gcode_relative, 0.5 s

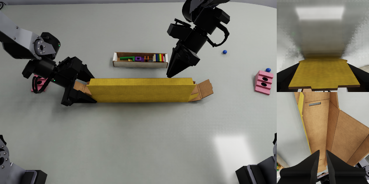R 289 -94 86, -31 50 -81, -93 1 36, 13. L 279 145 13, 0 -71 -70, 100 -2 2, 67. Camera -88 8 471, 62 -1 -78, -2 -100 0

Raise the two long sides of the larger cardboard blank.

T1 G91 G1 X-14.1 Y51.4 Z13.3 A-1.4 B13.9 C0.6 S0.0
T2 G91 G1 X0.0 Y0.0 Z0.0 A0.0 B0.0 C0.0 S57.9
